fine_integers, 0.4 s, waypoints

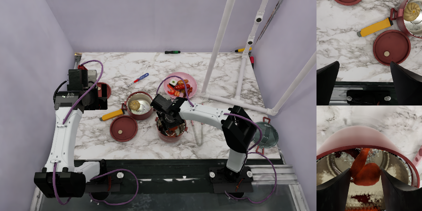R 232 -35 58, 32 1 -95, 38 -92 12, 52. L 259 310 225, 57 1 -82, 2 -100 0, 86. Camera -169 51 972, 49 -2 -87, -1 -100 1
23168,-3540,5764,29808,6188,4952,5185,25893,31032,22462,-29916,-237,-9334,8620

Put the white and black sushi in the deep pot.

23201,-3786,4697,29641,6084,4823,6555,25843,31029,22489,-29947,-260,-9258,8620
